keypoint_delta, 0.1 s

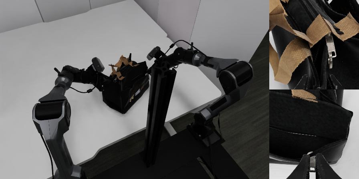R 78 756 709, -58 76 30, 53 8 84, 6. L -134 757 650, 64 65 42, 48 10 -87, 17. Camera 937, 0 79 61, 100 0 0

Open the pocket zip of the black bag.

R482499512508502515501498505 L484502501478503530491505499
